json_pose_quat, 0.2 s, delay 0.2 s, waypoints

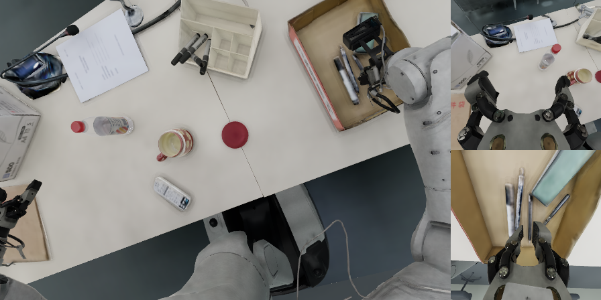R 377 -563 62, 22 -1 -98, 13 -99 4, 18. L 459 348 319, 78 -20 -59, -26 -96 -2, 120. Camera 349 -298 771, -3 24 -97, -39 -90 -21
{"right": {"position": [0.377, -0.563, 0.062], "rotation": [0.014, 0.992, 0.068, 0.108], "gripper": 0.018}, "left": {"position": [0.459, 0.348, 0.319], "rotation": [0.052, 0.882, -0.123, 0.451], "gripper": 0.120}}

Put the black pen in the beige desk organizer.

{"right": {"position": [0.378, -0.567, 0.058], "rotation": [0.018, 0.991, 0.071, 0.112]}}
